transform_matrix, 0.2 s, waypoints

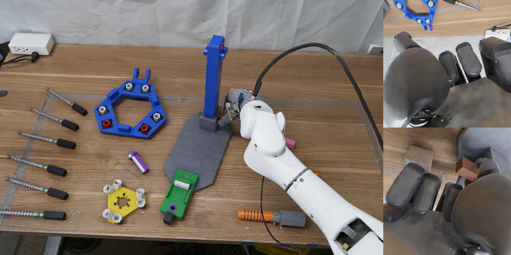R 662 -57 53, 8 26 -96, -95 32 1, 28, tips -30 -147 234, -27 -184 236, -7 -141 131, 15 -145 126, 32 -144 124. L 535 462 310, 32 -49 -81, 91 40 12, 89, tips -59 112 238, -60 214 237, -18 134 146, 1 139 144, 16 150 121. Camera 2 10 853, 61 3 -79, 5 -100 1
right matrix: -0.306 -0.948 0.082 0.662 -0.912 0.317 0.261 -0.057 -0.273 0.005 -0.962 0.053; gripper: 0.028; thumb: -0.030 -0.147 0.234; index: -0.027 -0.184 0.236; middle: -0.007 -0.141 0.131; ring: 0.015 -0.145 0.126; little: 0.032 -0.144 0.124
left matrix: -0.270 0.907 0.324 0.535 0.774 0.404 -0.487 0.462 -0.573 0.120 -0.811 0.310; gripper: 0.089; thumb: -0.059 0.112 0.238; index: -0.060 0.214 0.237; middle: -0.018 0.134 0.146; ring: 0.001 0.139 0.144; little: 0.016 0.150 0.121

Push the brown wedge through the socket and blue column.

right matrix: -0.307 -0.948 0.080 0.661 -0.911 0.317 0.264 -0.057 -0.276 0.008 -0.961 0.052; gripper: 0.032; thumb: -0.031 -0.146 0.235; index: -0.027 -0.185 0.236
left matrix: -0.270 0.906 0.325 0.535 0.774 0.405 -0.487 0.463 -0.573 0.120 -0.811 0.310; gripper: 0.090; thumb: -0.059 0.113 0.238; index: -0.059 0.214 0.238
